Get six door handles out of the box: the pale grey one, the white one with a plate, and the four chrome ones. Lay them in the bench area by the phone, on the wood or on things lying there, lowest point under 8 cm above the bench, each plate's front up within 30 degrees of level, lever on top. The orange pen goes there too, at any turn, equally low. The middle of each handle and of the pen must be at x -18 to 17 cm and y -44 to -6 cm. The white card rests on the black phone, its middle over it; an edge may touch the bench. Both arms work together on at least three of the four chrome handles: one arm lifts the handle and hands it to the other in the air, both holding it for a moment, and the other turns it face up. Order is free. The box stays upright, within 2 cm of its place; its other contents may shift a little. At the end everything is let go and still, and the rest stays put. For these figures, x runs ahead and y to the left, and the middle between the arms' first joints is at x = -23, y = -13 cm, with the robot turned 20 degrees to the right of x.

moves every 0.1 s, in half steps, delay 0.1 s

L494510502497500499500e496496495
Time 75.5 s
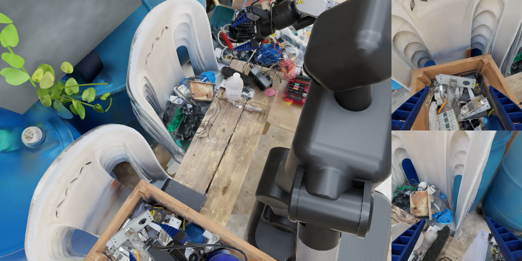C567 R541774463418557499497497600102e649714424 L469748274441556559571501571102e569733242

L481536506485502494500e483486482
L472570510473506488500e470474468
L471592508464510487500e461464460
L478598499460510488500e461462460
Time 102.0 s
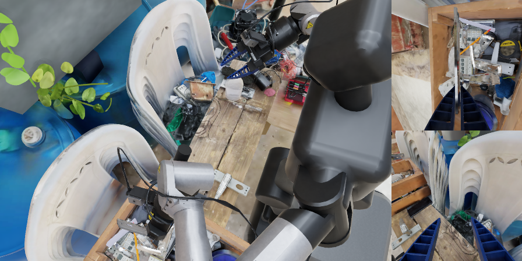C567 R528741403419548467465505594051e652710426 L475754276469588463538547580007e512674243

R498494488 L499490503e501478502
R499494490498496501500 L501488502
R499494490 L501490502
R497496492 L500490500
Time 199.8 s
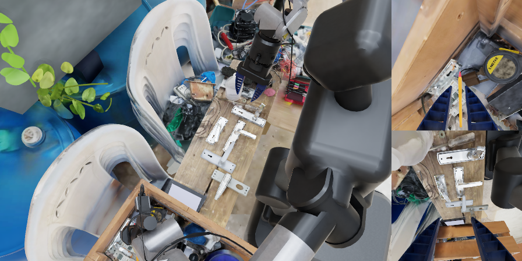C567 R548773396480591464583496444053e609673456 L454793285466592521594530517022e517689238

L495530504
L496522501
L497522503
L495526504
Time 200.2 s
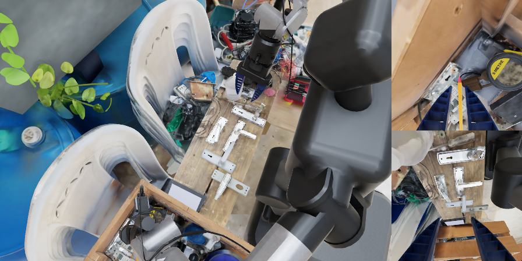C567 R548773396480591464583496444053e609673456 L452798286466592521594531516022e516692240

L499518503
L498514501
L496514501
L499512503502500499479
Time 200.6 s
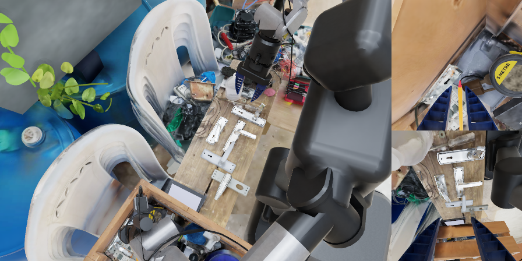C567 R548773396480591464583496444053e609673456 L451801287467592521594530516022e516694241

L500504500502500499479
L503502497500500500491
L503502497500500500493
L503502497499500498493
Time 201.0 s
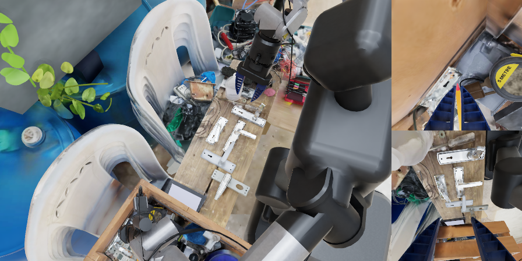C567 R548773396480591464583496444053e609673456 L451801287466591522594531516008e516695242

L503502497499500498493
L505490496
L507480496
L510464492
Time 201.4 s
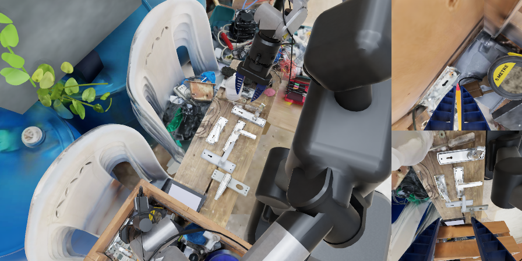C567 R548773396480591464583496444053e609673456 L452800287467592522594530516008e516693240

L514450493
L519434494
L521424495
L521412499
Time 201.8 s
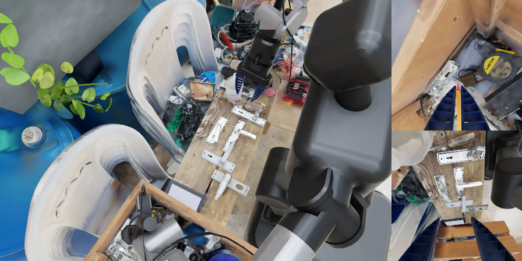C567 R548773396480591464583496444053e609673456 L456788285467592522594530516008e519684235

L524406502
L523400505
L521398506
L518400509
